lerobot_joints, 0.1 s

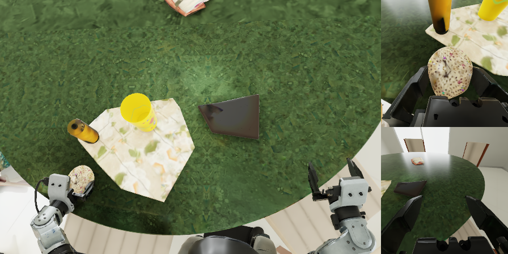R joints -27 -8 -32 -50 -24 72 67, 308 -204 160, 93 27 -26, 27 -96 -2, 82. L joints 25 62 43 26 -41 19 -52, 162 458 39, 75 -1 -66, 0 -100 1, 71. Camera 145 24 866, 27 16 -95, 19 -97 -11
{"right_j1.pos": -27.0, "right_j2.pos": -7.5, "right_j3.pos": -31.8, "right_j4.pos": -49.7, "right_j5.pos": -24.2, "right_j6.pos": 72.0, "right_j7.pos": 66.9, "right_grip.pos": 100, "left_j1.pos": 24.6, "left_j2.pos": 62.0, "left_j3.pos": 43.0, "left_j4.pos": 26.0, "left_j5.pos": -40.5, "left_j6.pos": 19.1, "left_j7.pos": -52.4, "left_grip.pos": 87}

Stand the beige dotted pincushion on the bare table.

{"right_j1.pos": -27.0, "right_j2.pos": -7.5, "right_j3.pos": -31.8, "right_j4.pos": -49.7, "right_j5.pos": -24.2, "right_j6.pos": 72.0, "right_j7.pos": 66.9, "right_grip.pos": 100, "left_j1.pos": 23.7, "left_j2.pos": 61.4, "left_j3.pos": 41.5, "left_j4.pos": 29.3, "left_j5.pos": -39.2, "left_j6.pos": 16.7, "left_j7.pos": -53.6, "left_grip.pos": 59}
